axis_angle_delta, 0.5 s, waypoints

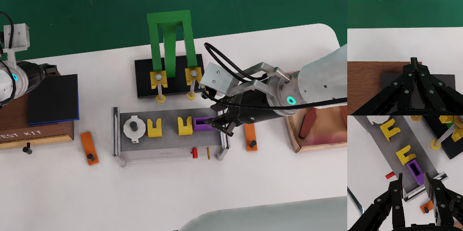R 505 -81 269, 21 37 -91, 87 -49 0, 33. L 701 332 190, 57 3 -82, 5 -100 0, 0. Camera 253 27 980, 34 -3 -94, -8 -100 0

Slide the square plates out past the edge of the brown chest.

right position: 0.0 0.1 0.0; rotation: -0.40 -0.92 0.05 0.1; gripper: 3.4
left position: 0.2 -0.8 -1.8; rotation: -0.65 0.54 -0.53 0.3
